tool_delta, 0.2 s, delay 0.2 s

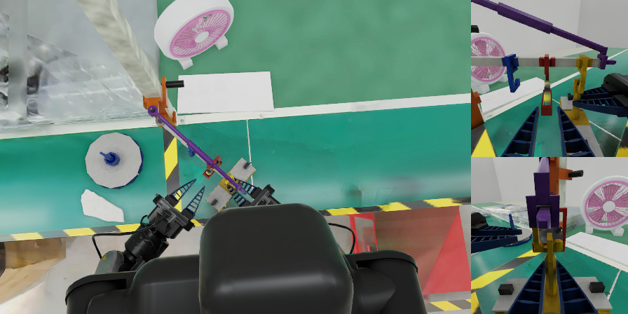R -12 1049 109, -76 9 65, 65 0 76, 14. L -99 1025 97, 63 2 77, 77 -2 -63, 25. Camera 1147, 0 99 17, 100 0 0

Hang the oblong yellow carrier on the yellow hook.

R493498500500500500486 L500500500500500500501
